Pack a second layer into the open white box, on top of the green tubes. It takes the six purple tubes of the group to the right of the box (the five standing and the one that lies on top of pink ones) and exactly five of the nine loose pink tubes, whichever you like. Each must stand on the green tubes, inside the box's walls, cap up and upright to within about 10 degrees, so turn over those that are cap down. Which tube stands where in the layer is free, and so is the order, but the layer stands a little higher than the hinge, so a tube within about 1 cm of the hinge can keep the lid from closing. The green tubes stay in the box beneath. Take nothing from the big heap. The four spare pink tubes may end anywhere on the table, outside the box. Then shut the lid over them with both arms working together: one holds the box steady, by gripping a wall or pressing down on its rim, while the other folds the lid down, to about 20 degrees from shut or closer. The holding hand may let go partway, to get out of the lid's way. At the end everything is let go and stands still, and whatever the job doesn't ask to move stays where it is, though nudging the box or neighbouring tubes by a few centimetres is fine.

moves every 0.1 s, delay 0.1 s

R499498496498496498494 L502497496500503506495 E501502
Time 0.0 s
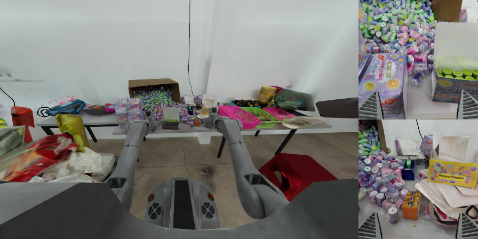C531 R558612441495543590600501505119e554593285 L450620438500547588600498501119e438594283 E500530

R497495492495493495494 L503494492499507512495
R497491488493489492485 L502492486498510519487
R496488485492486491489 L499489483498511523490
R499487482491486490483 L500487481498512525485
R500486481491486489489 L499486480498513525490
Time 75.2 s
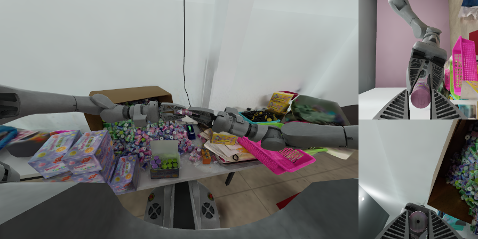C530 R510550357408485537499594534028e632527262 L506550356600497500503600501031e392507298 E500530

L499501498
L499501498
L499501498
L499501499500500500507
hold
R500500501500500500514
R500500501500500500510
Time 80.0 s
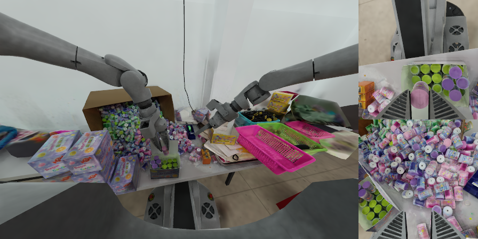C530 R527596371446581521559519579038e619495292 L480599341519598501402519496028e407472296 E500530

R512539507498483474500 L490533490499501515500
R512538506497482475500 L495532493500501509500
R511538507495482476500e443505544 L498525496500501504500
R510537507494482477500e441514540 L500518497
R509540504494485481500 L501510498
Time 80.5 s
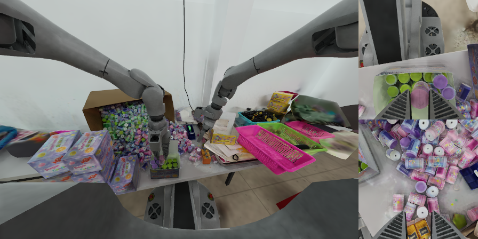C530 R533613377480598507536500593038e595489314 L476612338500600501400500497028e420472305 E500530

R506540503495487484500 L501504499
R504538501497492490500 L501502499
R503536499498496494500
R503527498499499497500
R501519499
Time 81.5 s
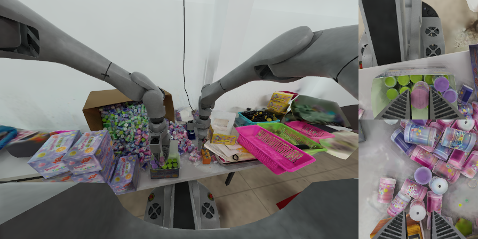C530 R535633378499600501520500598038e577503325 L477614338500600500400500497028e420473306 E500530

R502501499
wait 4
R500502500 L501502500499499498500
R500505499 L502504500498499495500
R500504499 L501503500498499496500
R499505499 L501504500499500497500
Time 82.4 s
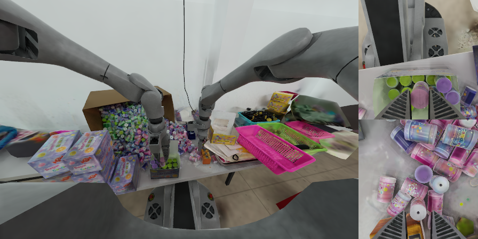C530 R536634378500600500520500598038e577503325 L477615338503600499400503497028e419475306 E500530

R499506500 L501505500
R499506500499500501500 L500506499
R499504501 L500503500
R498504500 L499504500
R499506500 L499505501
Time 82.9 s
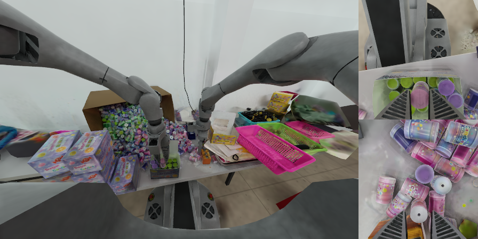C530 R536637378499600500521500598038e577505325 L478617337505600499400505497028e418476307 E500530

R499507501 L500506501
R499504501 L500504501
R500504501 L500504501
R500505501 L500505501
R500507501 L499506500
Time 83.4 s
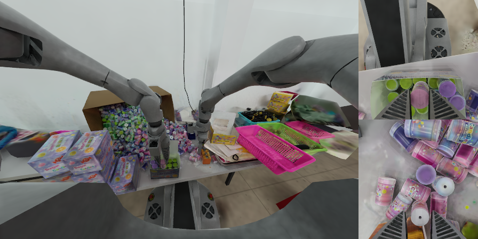C530 R535639377499600499521501598038e577507325 L478619337506600499400506497028e418477308 E500530

R500505502 L499504500
R500504501 L500504500
R500503501 L500506500
R500504501 L500507500
R500503501 L499504501
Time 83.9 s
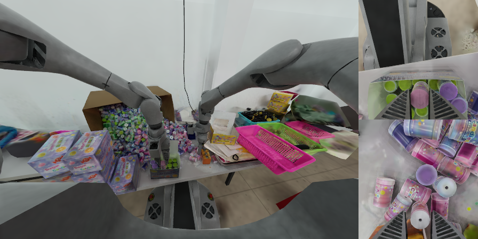C530 R535641377499600499521501598038e577508325 L478622337506600499400506497028e418479309 E500530

L499504501
L500505501
L500506500
L499504501
L499504500
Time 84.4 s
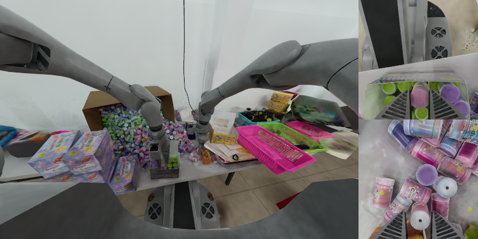C530 R535641377499600499521501598038e577509325 L478624337506600499400506497028e419480310 E500530

L499505500
L498504500
L497504498
L496503498
L498502498
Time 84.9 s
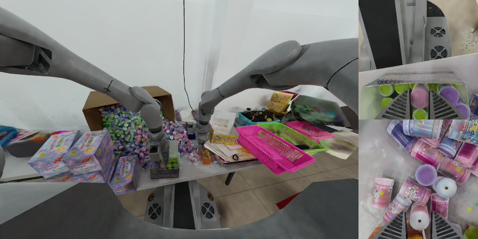C530 R535641378499600500521501598038e577509326 L477626337505600499400505497028e419481310 E500530

L499502499
L499503500
L499503500
Le495504500
Le495504500
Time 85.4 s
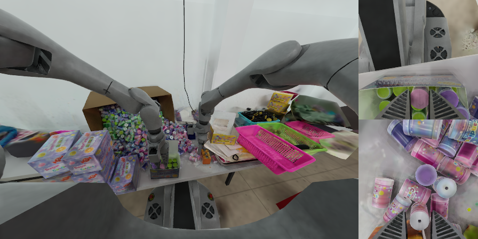C530 R535641378499600500521501598038e577509326 L476627336505600499400505497028e418482310 E500530

hold
hold
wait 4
R500500500500500500487 L500500500499499499514
R500500500500500500487 L500500500499499499505
R500500500500500500494
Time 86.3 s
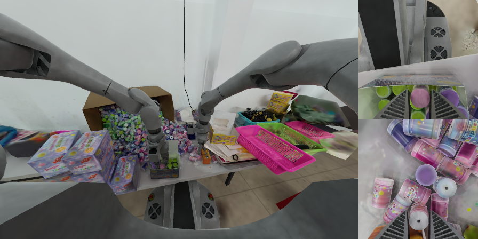C530 R535641378499600500521501598030e577509326 L476627337506600499400506496034e417483310 E500530

hold
hold
hold
R500500500500500500506
L500498500
L500495500
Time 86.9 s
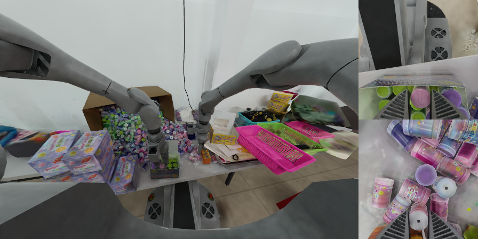C530 R535641378499600500521501598029e577508325 L476627336506600498400506496033e417483310 E500530

R500491500 L499488501
R500482500 L499481501
R500467500 L501478502501501499500
R500457499500500501500 L502478503501501497500
R495450497500500508500 L506474506501500491500
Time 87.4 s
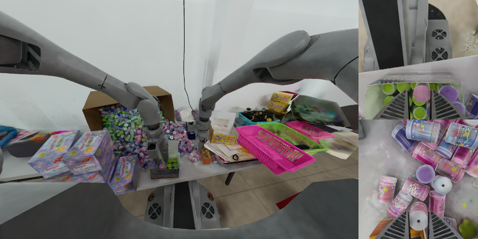C530 R536633378499600500520501598029e579503324 L476621336508600498400508496033e414480307 E500530

R491447495500501513500 L510469508501500486500
R486446493500501521500e555484472 L512465512501500480505
R483448490501501526500e564496466 L514462515501499475505
R485450488500501529500 L514461515501498473508e457525469
R483449488500501530500 L514460514501499473506
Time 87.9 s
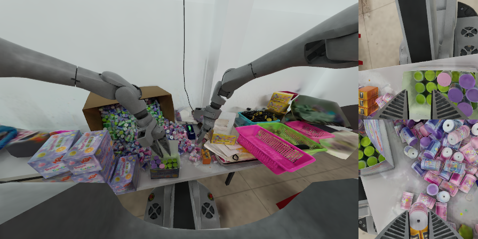C530 R530610373469595498518508598029e599495313 L483605340539592499408539497037e399483295 E500530

R484450489501501530500 L514461513500499473505
R484450488501501530500 L512461512500499473500
R484450487500501530500 L510461512500499473500
R484451487500501530500e528538466 L509461511500499473500
R484452486500501530500e522540470 L508461510499499473500
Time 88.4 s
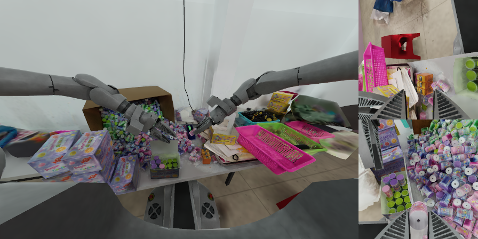C530 R521585366426567498512516598028e621505295 L492582347578562501438578498042e388494287 E500530

R485454484499501530500 L508461510499500473500
R484453484499500530500 L506462510499500474500
R485453485500500530500 L505463509499500474500
R487459486500500527500 L505467507499500477500
R488464487500500524500 L504473506498500480500
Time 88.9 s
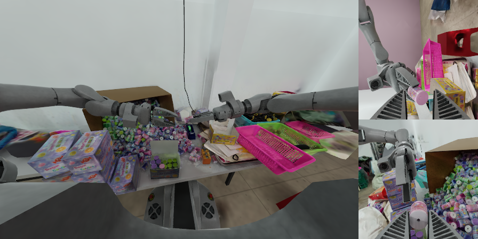C530 R513561359402522498503521598028e628520284 L495559353598518502482598500042e387503290 E500530

R491474491499500517500 L503482505499500486500
R494483493499500511500 L502490504500500491500
R497490496500500506500 L502496502500500497500
R499495498 L501501501
R500497500
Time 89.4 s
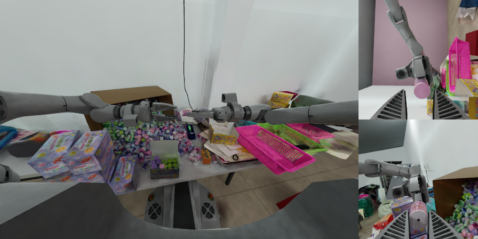C530 R510552355400501498498522598028e628525283 L496551355600499502501600499042e388508293 E500530

R500496500
R500496501
R500498500
hold
hold
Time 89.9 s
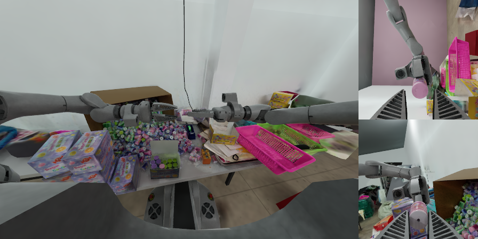C530 R510551355400500498498522598028e628525283 L496551355600500502500600499042e389508294 E500530

hold
L507501500500501500500
L514501500500502500500
L518501501
L520501501
L516501499
L511500499
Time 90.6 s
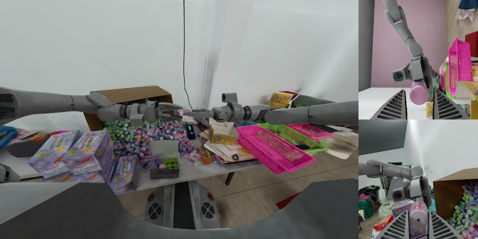C530 R510552355400500498498522598028e628525283 L503551356600500500500600499042e391507297 E500530

Re500494502 L505500500500501500483
Re500494502 L502500500500501500483
R500497502 L501499500500500499491
hold
L501501498
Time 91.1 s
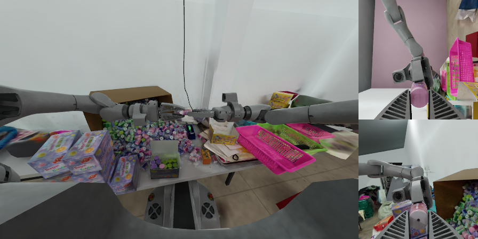C530 R510551355400499498498522598028e628524283 L505551356600500500500600499028e391507298 E500530

L500501498
L500502498
L500502499
R500501500500500500514 L500502499
R500501500500500500513 L500502499
R500502501499500500509
R500502501
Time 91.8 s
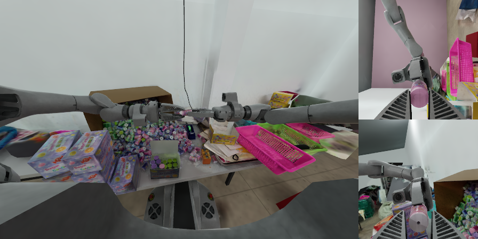C530 R510551355400499498498521598040e628524283 L505551356600500500500600499028e391508298 E500530

hold
hold
R507504501500500497500 L495501499501501501500
R514507502500500495500 L489502499501501502500
R518517507500500488500 L486508498503503507500
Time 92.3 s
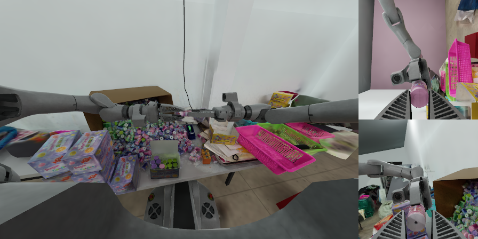C530 R511552356400501498498522598040e628523283 L504552355600501499499600500028e392507298 E500530

R519526510499501483500 L486514496506505511500
R517532515499501477500 L490521494509508516500
R515538518499501472500 L492527491510510521500
R513539520499500470500 L493528491512511523500
R513540519499500470500 L493529491513512523500
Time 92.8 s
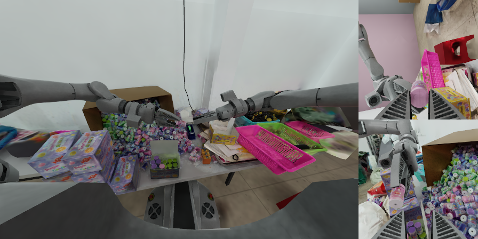C530 R519567362407536498507522597040e627515286 L498564351595529488473595513028e394501299 E500530

R514541518499500470500 L492529491512512524500
R514542517498500470500 L491529491512512524500
R515542518498500469500 L489529492513512524500
R515542518499499469500 L488529493513512524500
R514541518499499469500e456481540 L487527494512512524500e527465505
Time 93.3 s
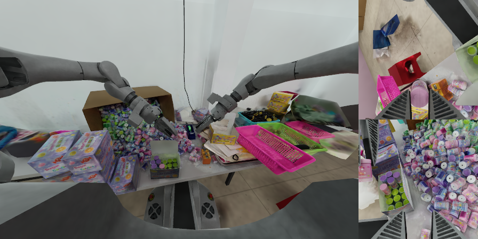C530 R526588371437578497519518597040e615500301 L493581347571568481442571540028e401490302 E500530

R514542517499499469500e449489542 L488525494512512524500e532462505
R515546515498500469500 L489520499514513523500
R515545516498500469500 L488521499513513523500
R513544516498499470500 L486523498512512524500
R512544515498499470500 L486522499513512524500e550469503
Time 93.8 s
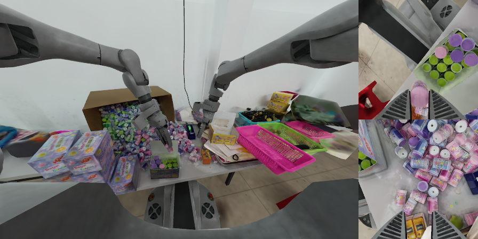C530 R533607381484599496526508596040e588496319 L485596344532594487430532564028e415476305 E500530

R510545511498499475500 L488523500511511521500e549475503
R506545508498499480500 L490523502510510518500
R504541503498499487500 L493526501506506512500
R500538499499499493500 L497527500503504507500
R501528499500500497500 L499522499501501503500
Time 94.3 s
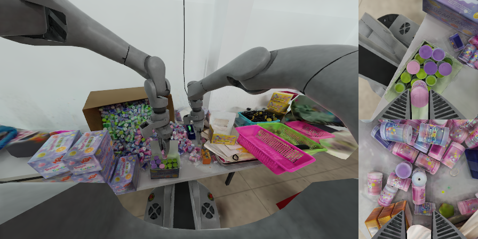C530 R537627386517598494527501596040e559512327 L479608345501600499436501577028e434468308 E500530

R502519499e497521500 L500517498
R503509500e500513500 L500509499
R503505498 L500503499
R502502499
hold
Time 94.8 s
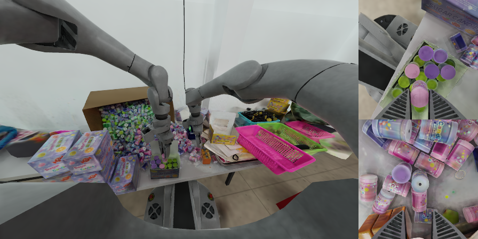C530 R537633386519598494527500596040e558519327 L479614344499600500436500577027e436471310 E500530

hold
hold
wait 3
R501502501 L500502501500500499500
R502504501 L500505502
R502504500 L499505502499500499500
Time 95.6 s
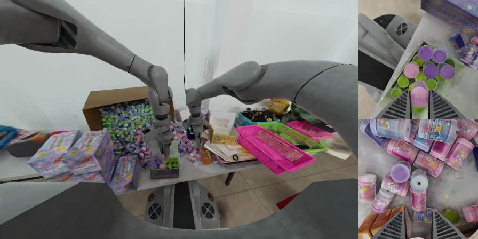C530 R538634386519598494527500596040e558520327 L479614344499600500436500577027e436471310 E500530

R502504501 L500505501
R502505502 L499506500
R501506502500500499500 L499506500
R501505501 L499505501
R499505500 L500505501
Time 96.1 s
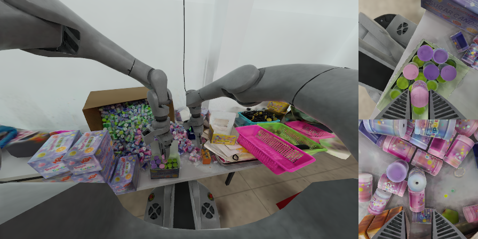C530 R539635386520598494528500596040e557522327 L479617345500600499436501577027e436473311 E500530

R501506500 L500506501
R501506500 L499507501
R500505500 L499505501
R500505501 L500505501
R500506501 L500506501
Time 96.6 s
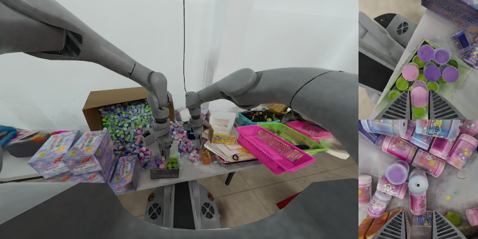C530 R538638386520598494528500596040e557524327 L479619344500600499436501577027e436475312 E500530

R500506501 L499507501
R500504501 L499505502
R501505501 L499505502
R501506502 L499506502
R500507501 L499507501
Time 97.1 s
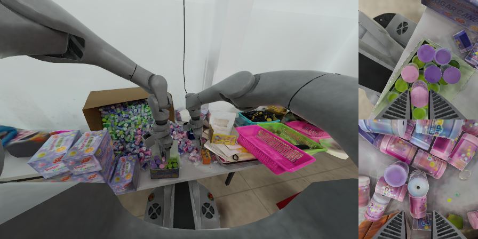C530 R539640386520598494528500596040e556526327 L479621345500600499436501577027e436476313 E500530

R500505500 L500505501
R500505500 L500505501
R500505501 L499506501
R500506501 L499507501
R500505501 L499505501
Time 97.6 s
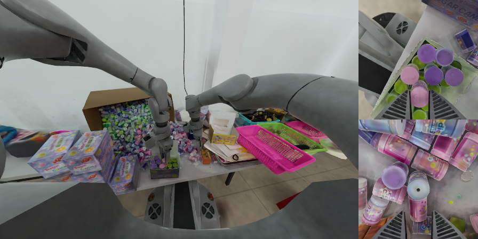C530 R539642386520598494528500596040e556528327 L479624344500600499436501577027e436478314 E500530

R500505501 L499505501
R500506502 L499505501
R500507501 L499506500
R500507500 L499505500
R500507500 L499505499
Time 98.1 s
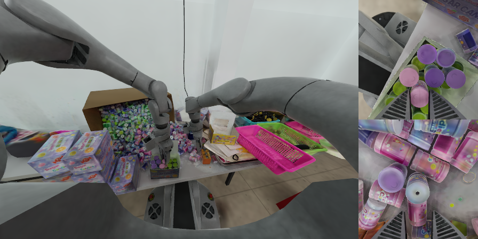C530 R539645386520598494528500596040e555530326 L479626344500600499436501577027e436479315 E500530

R500507501 L499504500
R500506501 L499503500
R499505500 L499503501
R499503500 L499502501
R500502500
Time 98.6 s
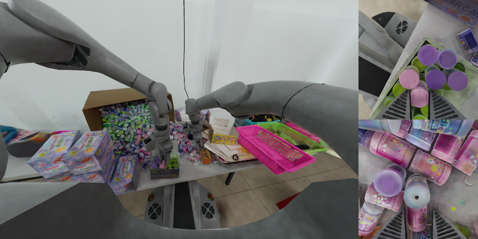C530 R539647386520598494528500596040e554533326 L479627344500600499436501577027e436480315 E500530

R500500500 L500500500
hold
hold
hold
hold
R500500501500500500485 L500500500500500500505
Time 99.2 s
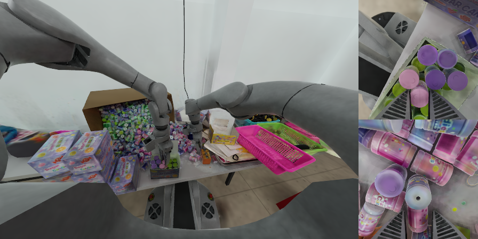C530 R539647386520598494528500596040e554533326 L479627344500600499436501577027e436480315 E500530

R500500500500501500485 L500500500500500500505
R499500499500501500492
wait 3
L500497500
L500495500
R499492500 L500487500
